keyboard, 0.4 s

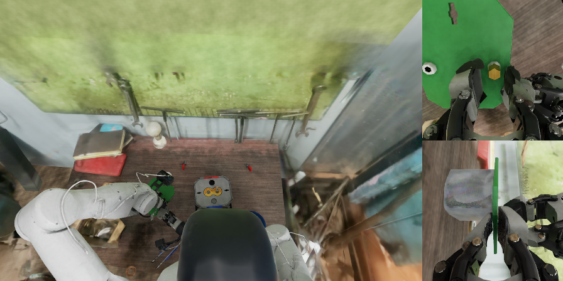R -201 1133 261, -81 3 59, -3 -100 2, 6. L -196 1111 303, 15 96 24, 84 0 -54, 25. Camera 1211, 2 87 49, 100 -2 0

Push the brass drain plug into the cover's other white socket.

R> x6 L> x25
